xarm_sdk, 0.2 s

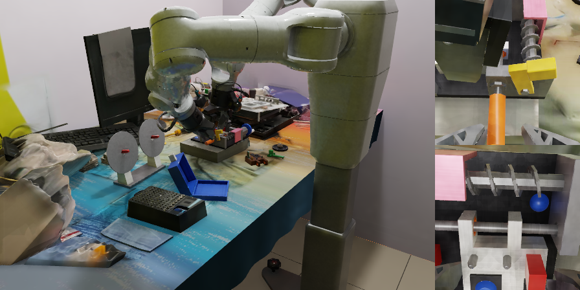R 420 -13 85, 18 0 -98, 2 100 1, 59. L 386 72 87, -1 -67 -74, -100 1 1, 22. Camera -335 999 522, 55 -75 -36, -81 -59 -1
right.set_servo_cartesian([420.2, -12.9, 84.5, 179.5, 10.6, 178.6])
right.set_gripper_position(634)
left.set_servo_cartesian([386.1, 72.2, 87.5, 179.6, -42.2, -90.3])
left.set_gripper_position(237)

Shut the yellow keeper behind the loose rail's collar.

right.set_servo_cartesian([415.3, -17.4, 112.5, 179.5, 10.6, 178.7])
right.set_gripper_position(630)
left.set_servo_cartesian([362.6, 64.6, 109.0, 179.9, -46.8, -88.6])
left.set_gripper_position(0)
